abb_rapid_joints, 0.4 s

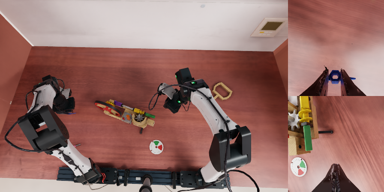R joints 16 104 80 -59 -26 -40, 325 -75 131, -3 45 -89, 84 -47 -26, 0. L joints 29 117 83 -62 -3 16, 304 428 51, -11 -1 -99, 22 -97 -2, 15. Camera 47 17 934, 38 2 -93, 4 -100 -1
T_ROB_R: MoveAbsJ [15.9,104.1,80.0,-58.9,-25.8,-39.7], vmax, fine, tool0;
T_ROB_R: g_MoveTo 0.0;
T_ROB_L: MoveAbsJ [29.2,117.0,82.8,-62.2,-2.9,16.2], vmax, fine, tool0;
T_ROB_L: g_MoveTo 15.4;

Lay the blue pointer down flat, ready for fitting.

T_ROB_L: MoveAbsJ [40.1,100.7,60.8,-39.9,6.1,26.9], vmax, fine, tool0;
T_ROB_L: g_MoveTo 0.0;
